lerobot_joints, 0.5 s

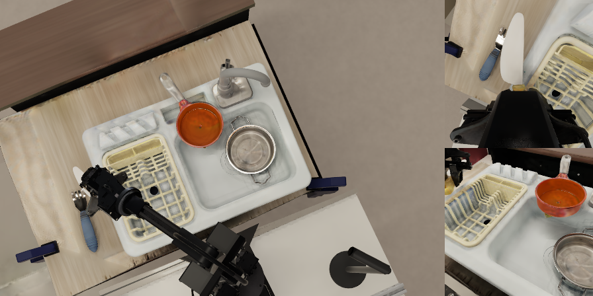R joints 31 2 26 8 60 3, 236 158 121, -6 9 -99, 41 -90 -10, 23. Camera 30 12 1444, 15 -7 -99, -41 -91 0
{"j1.pos": 31.2, "j2.pos": 2.2, "j3.pos": 26.2, "j4.pos": 7.8, "j5.pos": 60.4, "j6.pos": 2.7, "grip.pos": 40}

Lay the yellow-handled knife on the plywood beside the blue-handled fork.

{"j1.pos": 41.5, "j2.pos": 12.1, "j3.pos": 15.4, "j4.pos": 8.1, "j5.pos": 58.4, "j6.pos": 23.9, "grip.pos": 0}
